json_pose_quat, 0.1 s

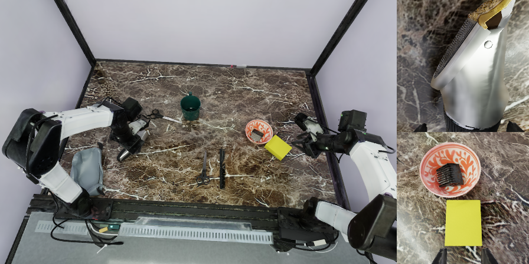R 259 -366 133, 42 48 -77, 73 -68 -2, 32. L 249 276 28, -2 1 -100, -54 -84 1, 71. Camera -121 -11 866, 48 1 -88, 5 -100 1
{"right": {"position": [0.259, -0.366, 0.133], "rotation": [0.144, -0.863, -0.373, -0.308], "gripper": 0.032}, "left": {"position": [0.249, 0.276, 0.028], "rotation": [0.000, 0.959, -0.283, -0.012], "gripper": 0.071}}

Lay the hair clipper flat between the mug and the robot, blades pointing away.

{"left": {"position": [0.255, 0.273, 0.021], "rotation": [0.001, 0.956, -0.292, -0.008], "gripper": 0.070}}
